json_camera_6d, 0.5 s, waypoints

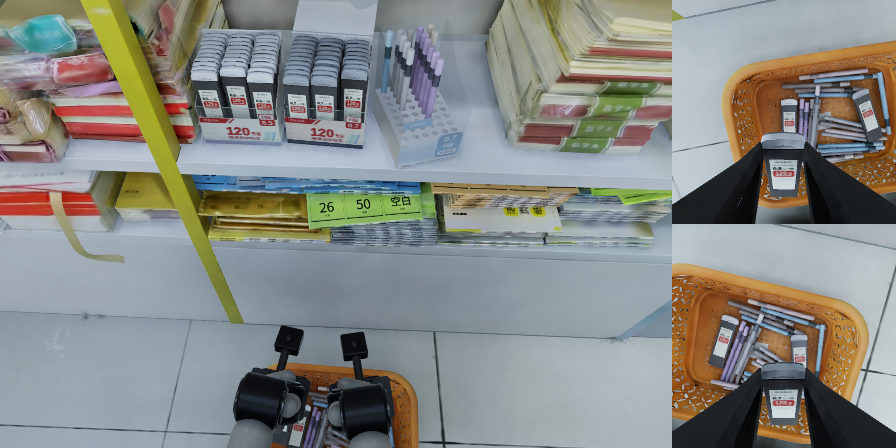R 39 316 843, -4 29 96, 99 -12 8, 32. L -91 308 846, 8 31 95, 97 18 -14, 32. Base. Camera 1078, 0 -56 -83
{"right": {"position": [0.039, 0.316, 0.843], "rotation": [-0.139, -0.950, 0.278, 0.989, -0.121, 0.082], "gripper": 0.032}, "left": {"position": [-0.091, 0.308, 0.846], "rotation": [0.211, -0.935, 0.286, 0.974, 0.176, -0.141], "gripper": 0.032}, "base": [0.000, 0.000, 0.000]}

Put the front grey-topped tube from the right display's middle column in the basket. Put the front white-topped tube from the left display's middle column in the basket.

{"right": {"position": [0.036, 0.344, 0.853], "rotation": [-0.138, -0.922, 0.361, 0.990, -0.118, 0.077], "gripper": 0.026}, "left": {"position": [-0.091, 0.334, 0.857], "rotation": [0.208, -0.908, 0.363, 0.976, 0.171, -0.133], "gripper": 0.026}, "base": [0.000, 0.000, 0.000]}
